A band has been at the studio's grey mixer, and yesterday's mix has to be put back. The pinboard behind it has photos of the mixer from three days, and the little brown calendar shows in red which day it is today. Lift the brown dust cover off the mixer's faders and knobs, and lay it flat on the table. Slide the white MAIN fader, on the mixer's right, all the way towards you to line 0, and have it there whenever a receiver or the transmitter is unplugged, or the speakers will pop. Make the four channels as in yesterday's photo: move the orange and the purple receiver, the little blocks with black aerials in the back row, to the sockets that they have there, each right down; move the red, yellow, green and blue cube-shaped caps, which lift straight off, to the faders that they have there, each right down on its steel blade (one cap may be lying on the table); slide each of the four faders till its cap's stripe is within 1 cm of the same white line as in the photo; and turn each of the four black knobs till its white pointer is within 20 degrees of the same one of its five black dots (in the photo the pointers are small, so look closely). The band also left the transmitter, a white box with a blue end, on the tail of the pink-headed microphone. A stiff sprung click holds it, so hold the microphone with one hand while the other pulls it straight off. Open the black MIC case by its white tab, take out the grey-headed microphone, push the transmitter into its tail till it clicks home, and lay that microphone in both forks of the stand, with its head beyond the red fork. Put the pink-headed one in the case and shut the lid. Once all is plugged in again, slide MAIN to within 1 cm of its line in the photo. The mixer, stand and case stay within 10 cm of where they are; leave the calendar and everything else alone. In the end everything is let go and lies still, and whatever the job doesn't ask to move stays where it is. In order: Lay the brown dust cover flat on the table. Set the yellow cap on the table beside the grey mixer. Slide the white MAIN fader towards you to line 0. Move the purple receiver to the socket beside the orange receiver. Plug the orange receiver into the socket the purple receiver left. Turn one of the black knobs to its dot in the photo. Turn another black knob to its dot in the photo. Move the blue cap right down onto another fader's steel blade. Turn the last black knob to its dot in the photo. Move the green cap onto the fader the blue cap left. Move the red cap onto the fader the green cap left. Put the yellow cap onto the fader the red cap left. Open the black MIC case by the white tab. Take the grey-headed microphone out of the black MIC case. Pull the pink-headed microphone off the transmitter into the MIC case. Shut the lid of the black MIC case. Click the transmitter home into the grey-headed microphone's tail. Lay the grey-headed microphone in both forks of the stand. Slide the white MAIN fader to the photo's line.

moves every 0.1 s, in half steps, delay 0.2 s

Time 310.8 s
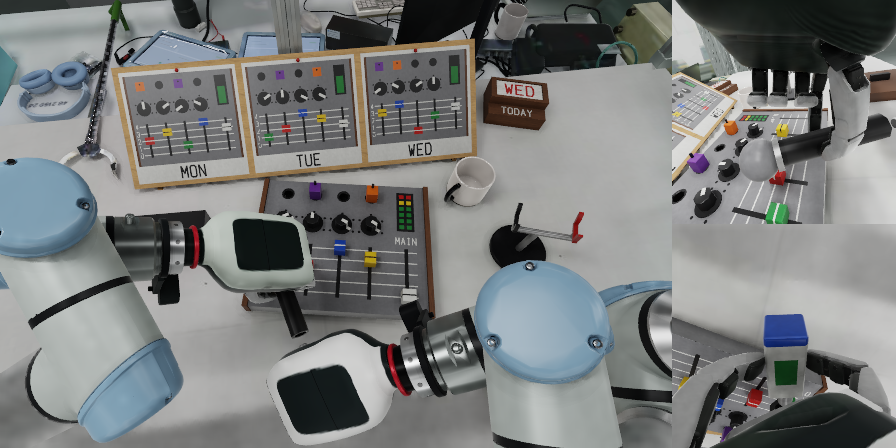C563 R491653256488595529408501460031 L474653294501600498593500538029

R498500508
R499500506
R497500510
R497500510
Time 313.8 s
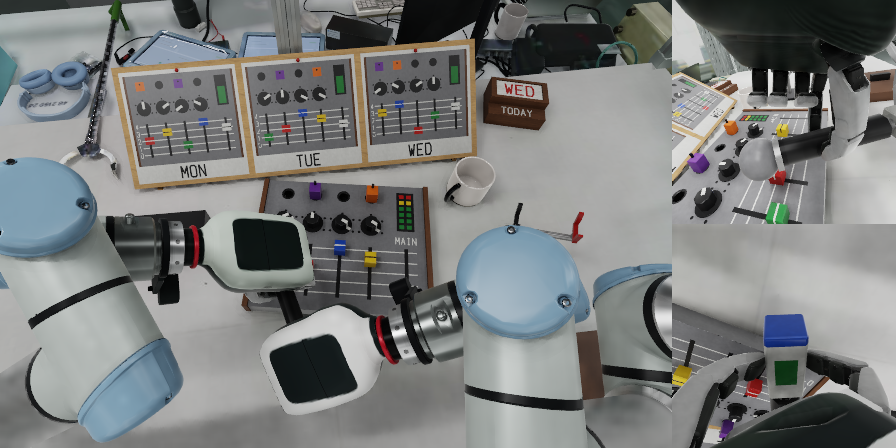C563 R488653264487595529408500461031 L474653294501600498593500538029

R496498507
R496500507
R496500507
R497500505
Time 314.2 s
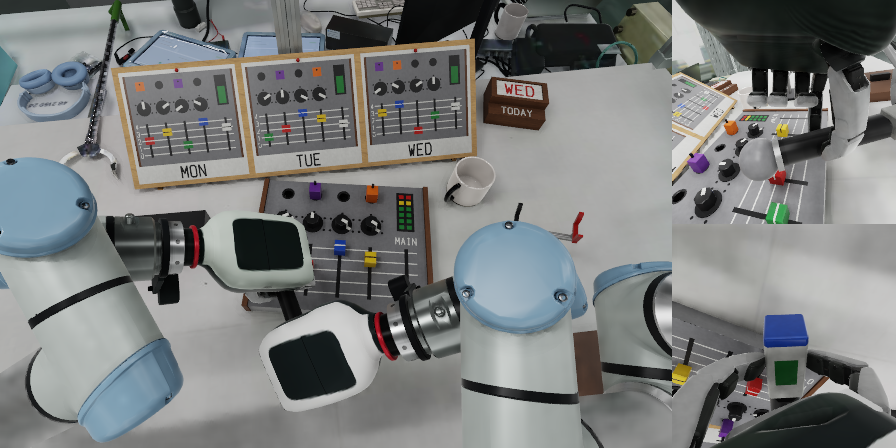C563 R487653265487595529408500461031 L474653294501600498593500538029

R497498505
R496498507
R496498507
R496500507
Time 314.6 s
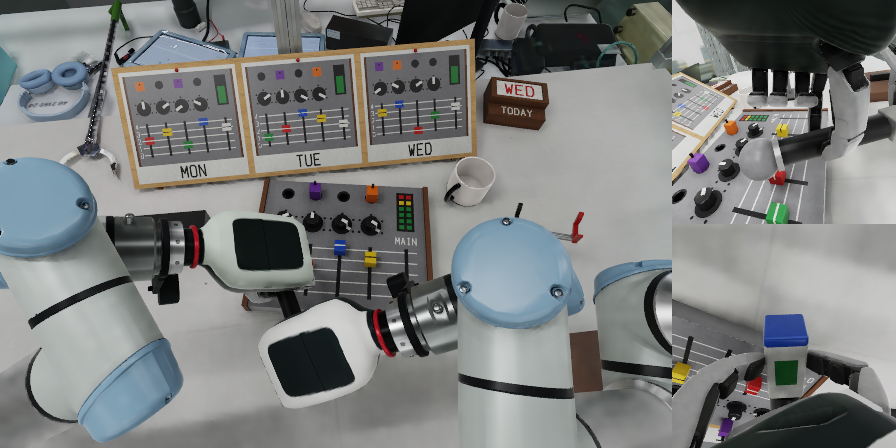C563 R487653266487595529408500461031 L474653294501600498593500538029

R497500505
R497500505
R497498505
R497498505
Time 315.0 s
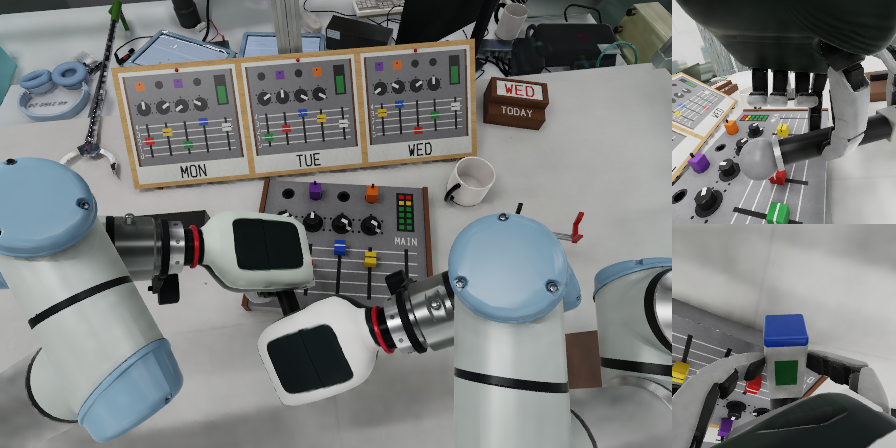C563 R487653267487595529408500461031 L474653294501600499592500538029

R497498505
R497498505
R495498504
R495498504
R497498505
R498496503
R498496503
R498498503
R498498503
R498498503
R498498503
R497498501
R499498497
R498498499502500501535
R500498500500500500535
R500498500500500500526
R501500498500500500508
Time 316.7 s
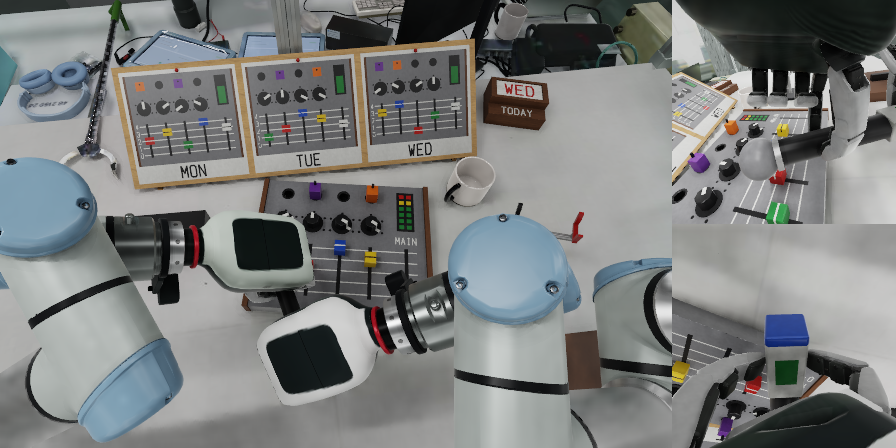C563 R486653267487595529408500461041 L474653294501600498593500538029

R502500501500500500505
R501500498500500500505
hold
R502490497
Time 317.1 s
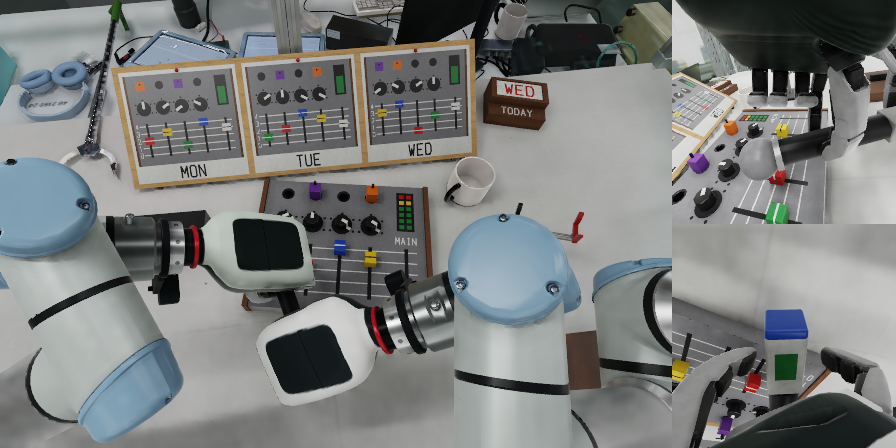C563 R486652267487595529408500461055 L475653294501600498593500538029

R504478493
R502476492
R502474492
R502472489
